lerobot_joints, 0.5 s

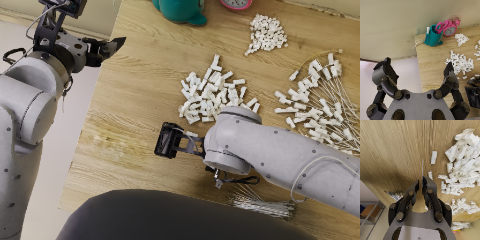R joints -16 -67 -16 -93 -29 -7 64, 311 -28 34, 0 10 -100, 100 -3 0, 7. L joints 89 -84 -93 -127 79 -6 -65, 455 247 243, 80 -10 -59, -14 -99 -2, 121. Camera 188 11 1041, 17 4 -98, 25 -97 0
{"right_j1.pos": -15.5, "right_j2.pos": -67.3, "right_j3.pos": -15.9, "right_j4.pos": -93.5, "right_j5.pos": -29.3, "right_j6.pos": -7.1, "right_j7.pos": 64.1, "right_grip.pos": 6, "left_j1.pos": 89.2, "left_j2.pos": -83.8, "left_j3.pos": -92.7, "left_j4.pos": -127.1, "left_j5.pos": 79.0, "left_j6.pos": -6.0, "left_j7.pos": -64.7, "left_grip.pos": 100}

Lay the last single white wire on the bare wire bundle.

{"right_j1.pos": -15.9, "right_j2.pos": -68.3, "right_j3.pos": -15.9, "right_j4.pos": -91.9, "right_j5.pos": -29.4, "right_j6.pos": -7.5, "right_j7.pos": 63.7, "right_grip.pos": 7, "left_j1.pos": 89.2, "left_j2.pos": -83.8, "left_j3.pos": -92.7, "left_j4.pos": -127.1, "left_j5.pos": 79.0, "left_j6.pos": -6.0, "left_j7.pos": -64.7, "left_grip.pos": 100}
